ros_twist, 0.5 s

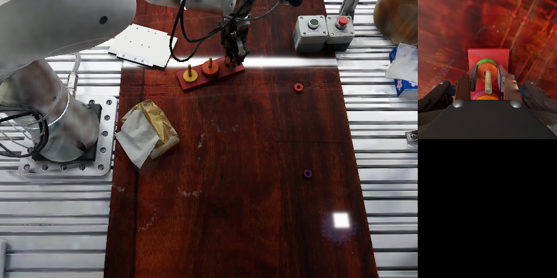R 415 215 33, 0 1 -100, 37 -93 -1, 29. Camera 360 -353 847, -1 38 -93, 100 0 0

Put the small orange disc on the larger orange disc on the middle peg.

twist: {linear: {x: 0.004, y: 0.004, z: 0.016}, angular: {x: 0.00, y: 0.00, z: 0.00}}
gripper: {position: 0.000}
